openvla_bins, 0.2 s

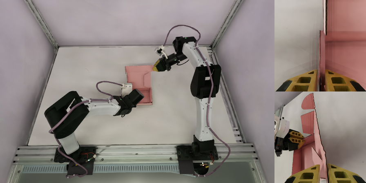R 97 -131 881, -85 38 36, 13 -51 85, 7. L -58 35 915, -2 -24 97, 100 -1 2, 7. Camera 852, 0 -49 -87

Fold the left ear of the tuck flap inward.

128 128 128 128 128 128 0 128 128 128 128 128 128 11
